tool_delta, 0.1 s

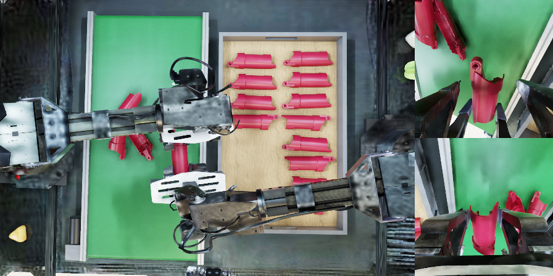R -79 764 -49, -26 93 25, -97 -24 -9, 37. L -76 741 21, -39 91 -14, 89 41 18, 64. Camera 885, -3 100 3, 100 3 0

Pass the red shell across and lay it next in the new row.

R528483499505503514463 L507493478500502501501
